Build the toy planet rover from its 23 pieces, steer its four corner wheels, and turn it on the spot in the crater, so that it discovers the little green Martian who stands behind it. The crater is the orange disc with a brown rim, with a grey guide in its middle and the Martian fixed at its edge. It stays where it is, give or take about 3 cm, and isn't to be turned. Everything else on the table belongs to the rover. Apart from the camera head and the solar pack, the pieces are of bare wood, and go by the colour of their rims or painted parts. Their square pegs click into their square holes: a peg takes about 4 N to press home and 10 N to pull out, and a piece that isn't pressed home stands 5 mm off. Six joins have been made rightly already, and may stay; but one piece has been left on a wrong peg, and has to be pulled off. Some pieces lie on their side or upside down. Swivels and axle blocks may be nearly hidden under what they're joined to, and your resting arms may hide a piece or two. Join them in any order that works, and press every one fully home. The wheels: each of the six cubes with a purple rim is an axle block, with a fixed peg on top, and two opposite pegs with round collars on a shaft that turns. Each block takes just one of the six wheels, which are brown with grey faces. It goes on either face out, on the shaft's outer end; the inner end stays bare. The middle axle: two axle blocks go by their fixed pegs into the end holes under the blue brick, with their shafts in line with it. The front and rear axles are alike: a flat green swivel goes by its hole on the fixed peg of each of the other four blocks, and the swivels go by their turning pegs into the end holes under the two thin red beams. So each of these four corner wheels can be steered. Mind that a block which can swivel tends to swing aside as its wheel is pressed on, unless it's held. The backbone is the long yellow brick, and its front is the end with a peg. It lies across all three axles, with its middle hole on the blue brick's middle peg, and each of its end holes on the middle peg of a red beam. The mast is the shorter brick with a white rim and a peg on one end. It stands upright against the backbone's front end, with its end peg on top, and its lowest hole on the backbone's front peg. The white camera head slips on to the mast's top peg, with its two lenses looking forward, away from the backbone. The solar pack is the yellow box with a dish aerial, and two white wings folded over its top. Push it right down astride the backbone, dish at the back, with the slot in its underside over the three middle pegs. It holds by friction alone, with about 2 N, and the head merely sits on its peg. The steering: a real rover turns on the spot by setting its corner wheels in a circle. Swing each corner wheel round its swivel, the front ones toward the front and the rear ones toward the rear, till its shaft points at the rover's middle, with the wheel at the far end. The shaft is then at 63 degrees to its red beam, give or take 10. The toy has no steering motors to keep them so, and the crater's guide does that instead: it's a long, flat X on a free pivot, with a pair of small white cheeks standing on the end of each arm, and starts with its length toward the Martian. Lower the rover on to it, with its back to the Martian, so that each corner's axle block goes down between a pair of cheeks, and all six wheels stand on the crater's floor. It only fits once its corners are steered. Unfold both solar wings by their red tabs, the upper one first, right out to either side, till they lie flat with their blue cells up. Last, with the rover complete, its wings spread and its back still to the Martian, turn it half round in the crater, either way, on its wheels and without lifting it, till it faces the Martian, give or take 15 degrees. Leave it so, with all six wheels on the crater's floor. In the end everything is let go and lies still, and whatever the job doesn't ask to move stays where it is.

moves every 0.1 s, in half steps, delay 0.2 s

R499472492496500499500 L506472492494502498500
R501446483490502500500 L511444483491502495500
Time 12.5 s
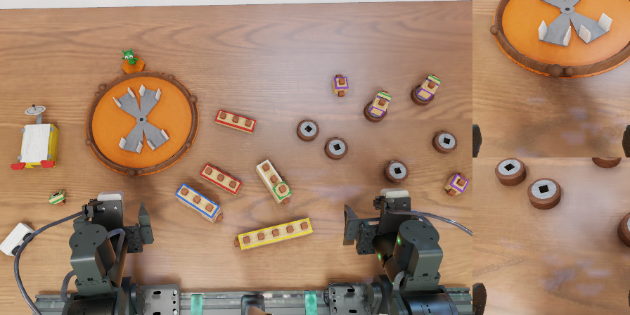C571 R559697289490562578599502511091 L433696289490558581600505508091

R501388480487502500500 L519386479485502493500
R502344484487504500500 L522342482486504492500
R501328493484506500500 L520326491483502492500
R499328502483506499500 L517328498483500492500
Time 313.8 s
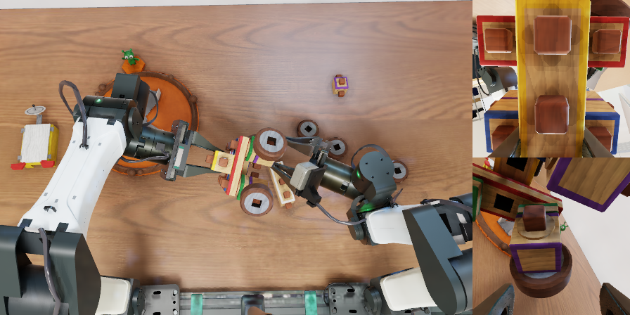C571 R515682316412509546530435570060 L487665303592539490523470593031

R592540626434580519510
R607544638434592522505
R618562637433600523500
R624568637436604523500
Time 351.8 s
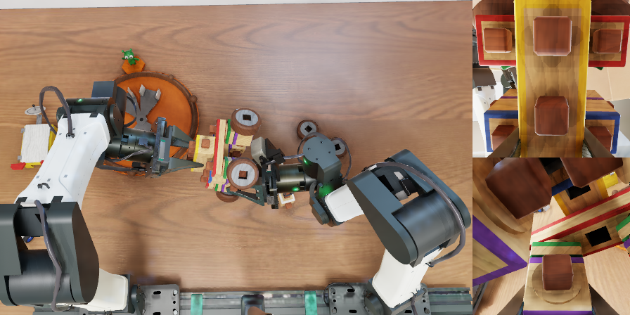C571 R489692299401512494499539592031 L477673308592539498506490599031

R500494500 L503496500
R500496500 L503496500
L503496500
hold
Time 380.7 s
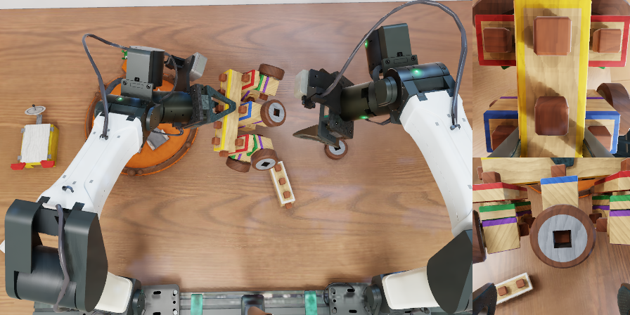C571 R525666326433573513512493599077 L489673334582551525556419482031

R619660518456550411500
R625652507460548409500
R624642498467544410500
R599622491475532429500
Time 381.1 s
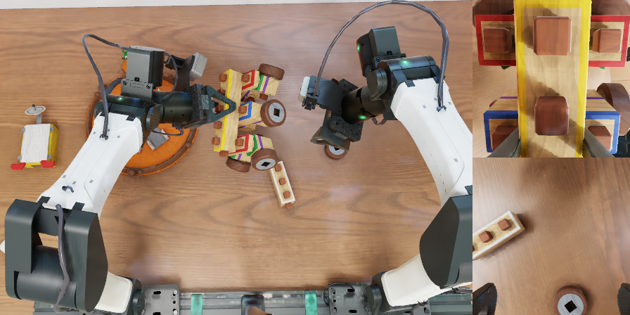C571 R540686329467594507531504595077 L489673334582551525556419482031

R574608487481524444500
R547574489487514464500
R528546487490508477500
R516530490494504485500
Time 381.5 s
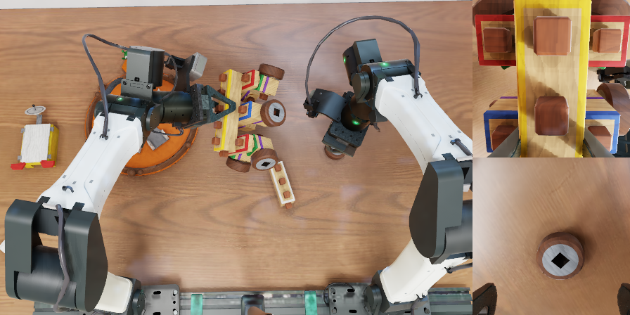C571 R550700328495600501544502590077 L489673334582551525556419482031

R510528490493504489500
R509526489492502491500
R507526491493502492500
R506524489493502492500
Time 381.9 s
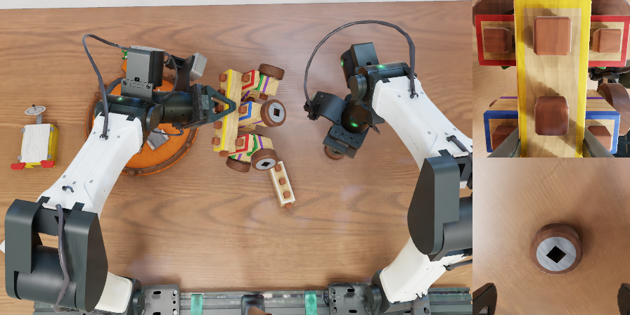C571 R552701328498600501546500589077 L489673334582551525556419482031

R503516492495500496500
R502508497
hold
hold
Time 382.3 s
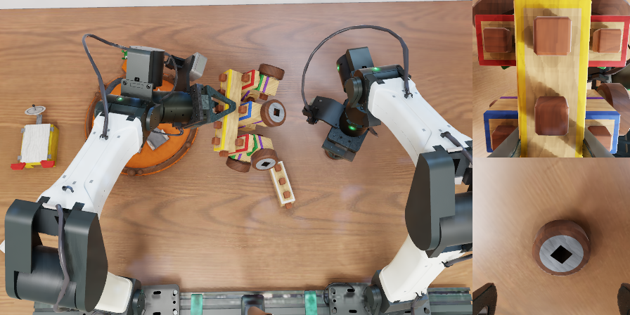C571 R552703327501600498546502589077 L489673334582551525556419482031

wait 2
R502504501500510500500
R502506501500518500500
R502510501500536500500
R502512501502548501500
R503514502502558501500
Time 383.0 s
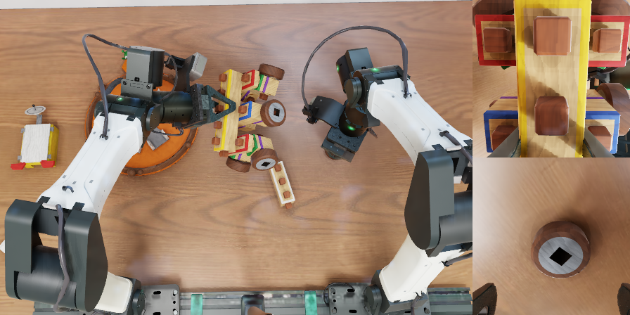C571 R552704327501600498551501586077 L489673334582551525556419482031

R504514501500564500500
R504514501500566500500
R504516501502568501500
R504520501502562501500
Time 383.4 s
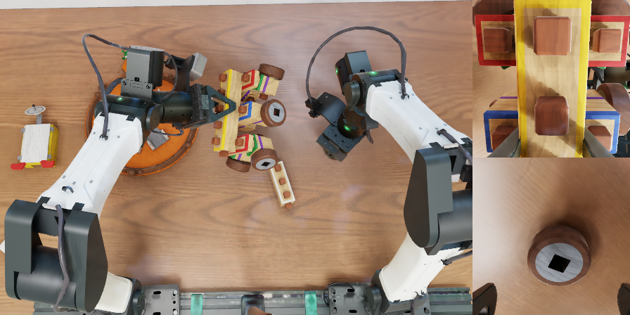C571 R552707327501600499573500568077 L489673334582551525556419482031

R504524501500556500500
R504532501500542500500
R504538501500530500500
R504536498498518499500
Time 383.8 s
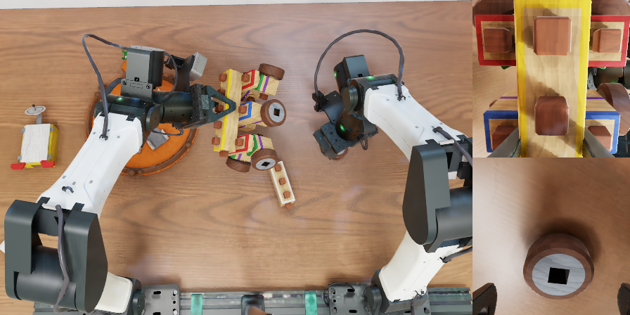C571 R551711328500600500588500547077 L489673334582551525556419482031

R505530497498510499500
R506516499500506500500
R506504499
R503500502
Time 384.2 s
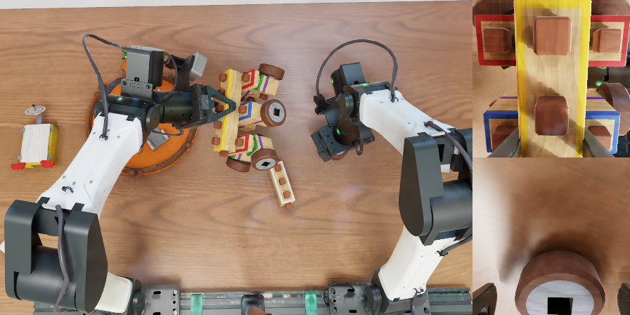C571 R551717327500600499591500541077 L489673334582551525556419482031

hold
R503498502
hold
hold
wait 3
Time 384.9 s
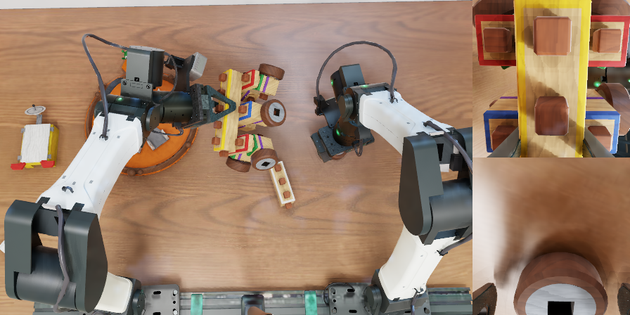C571 R551717327500600499591500540077 L489673334582551525556419482031

R502498501500502500460
R502498501500502500460
R502498501500502500460
R502498501500500500460
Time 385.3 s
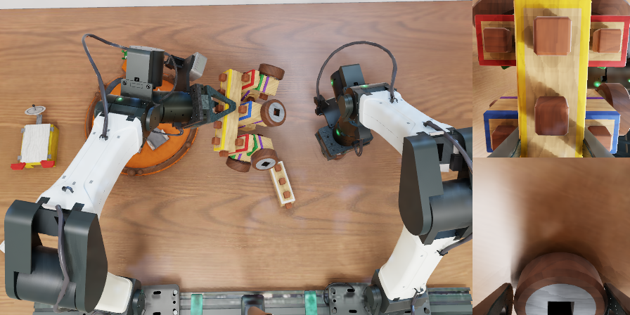C571 R551717327500600499592500540051 L489673334582551525556419482031

R502498501500500500460
R502498501500500500460
hold
hold
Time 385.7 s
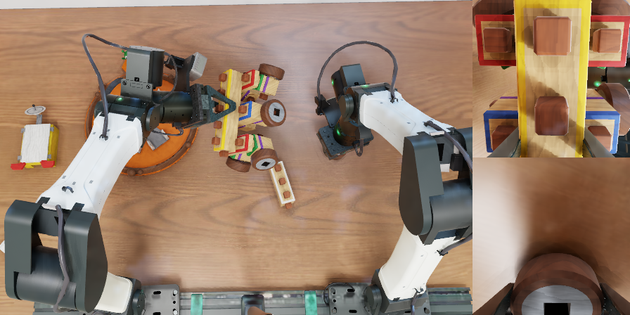C571 R552717327500600499592500539051 L489673334582551525556419482031

R499488502 L492502504484492498490
R499480502 L485504506470484496490
R498456506 L472504513445470492490
R497434513 L460504525427456488490
R495422522510498500490 L451510530413448487490
R496416525514498501490 L450522527403442487490
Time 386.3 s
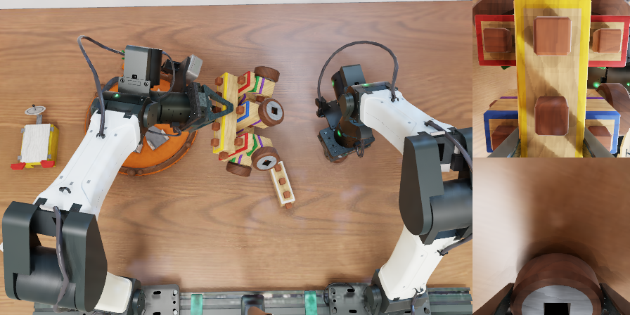C571 R552715325501600494592501539051 L486671333581554523554416505031

R496434525514500501490 L451528523399440486490
R497456520512500502490 L451524520399438486490
R496470515510500500490 L449520519399438486490
R497474513509498502490 L448520517399436486490
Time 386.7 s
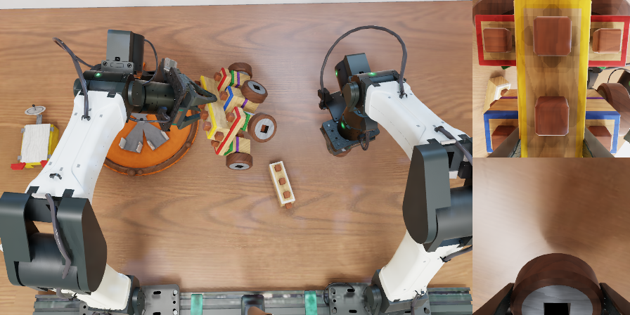C571 R552708326501600496592501539051 L479672334578559518540429559031

R479472517518486494490 L449520513400436487490
R459468519527474486490 L450518509397434488490
R422462518542452472490 L452516506399436489490
R395464506550436463490 L453516504400436487490
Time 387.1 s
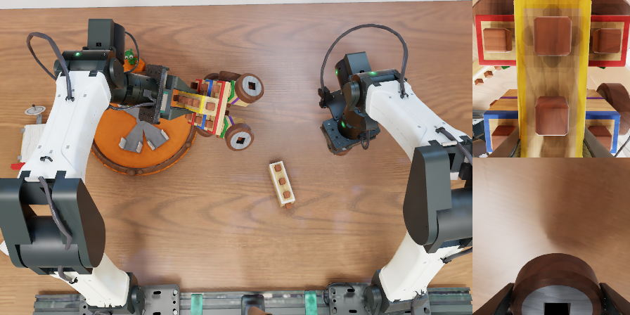C571 R550706328503600502591496542051 L471670335577562513512466593031

R381456490559430458490 L461518505413444490490
R380446481563432456490 L468520502425454492490
R385432465569438458490 L481522505449470493490
R387422456573444463490 L489524504468482495490
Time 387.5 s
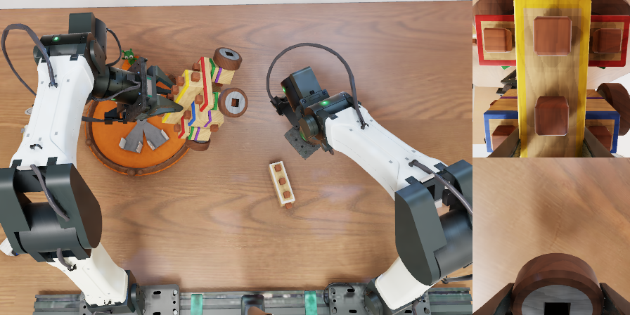C571 R528701329511592537567466566051 L465669335577563509483506598031

R398416435575452470490 L493526502477490497490
R406410425574458477490 L493526502482494496490
R422406408571464485490 L493526502484496498490
R433404398570470492490 L493526502484496498490
